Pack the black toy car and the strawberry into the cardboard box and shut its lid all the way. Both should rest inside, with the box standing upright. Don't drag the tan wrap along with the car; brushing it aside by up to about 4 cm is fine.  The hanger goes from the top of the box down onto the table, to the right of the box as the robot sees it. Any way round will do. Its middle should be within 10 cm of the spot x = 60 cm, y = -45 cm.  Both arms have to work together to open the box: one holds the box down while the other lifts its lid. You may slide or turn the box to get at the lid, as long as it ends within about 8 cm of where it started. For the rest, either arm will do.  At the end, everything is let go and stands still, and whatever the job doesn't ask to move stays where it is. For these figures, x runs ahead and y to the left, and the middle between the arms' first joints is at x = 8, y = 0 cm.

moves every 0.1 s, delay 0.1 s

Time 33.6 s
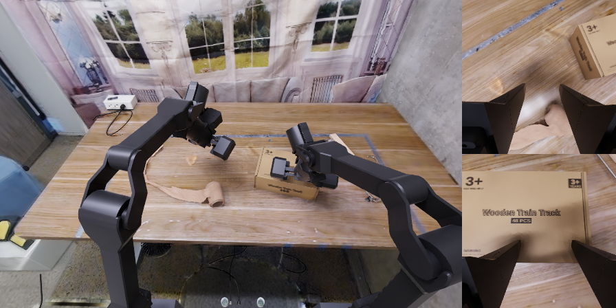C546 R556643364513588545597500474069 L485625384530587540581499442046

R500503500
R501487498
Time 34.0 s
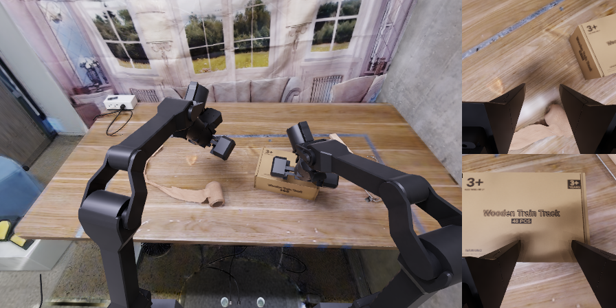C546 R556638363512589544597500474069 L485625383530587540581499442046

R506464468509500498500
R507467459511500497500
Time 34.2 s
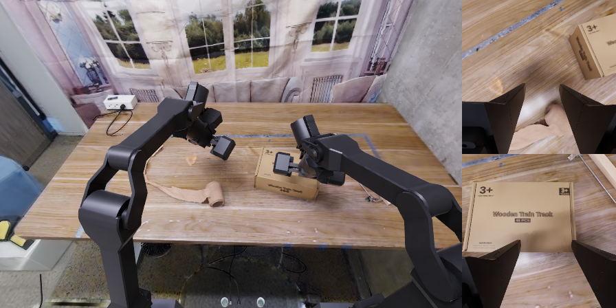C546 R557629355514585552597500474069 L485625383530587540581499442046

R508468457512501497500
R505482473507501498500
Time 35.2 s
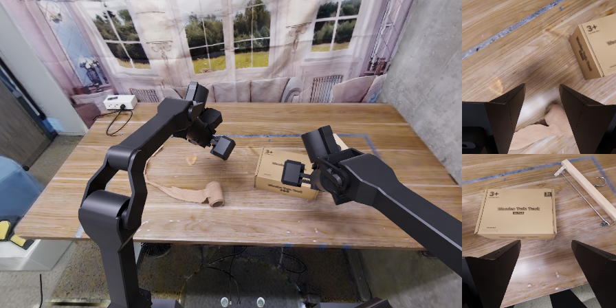C546 R559622347516580558596500473069 L485625383530587540581499442046

hold
hold
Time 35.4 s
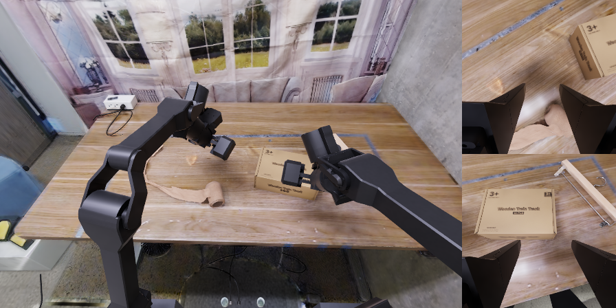C546 R559622347516580558596500473069 L485625383530587540581499442046

hold
hold
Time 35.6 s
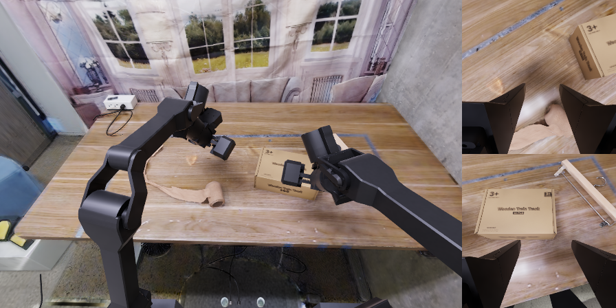C546 R559622347516580558596500473069 L485625384530587540581499442046

hold
hold
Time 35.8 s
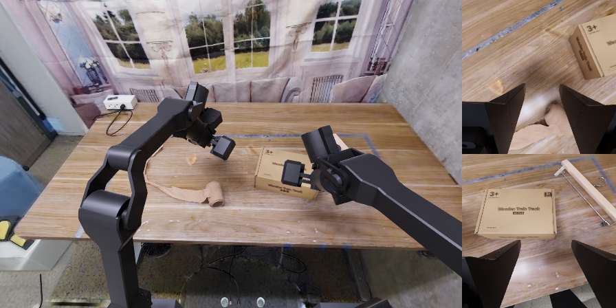C546 R559622347516580558596500473069 L485625384530587540581499442046

done
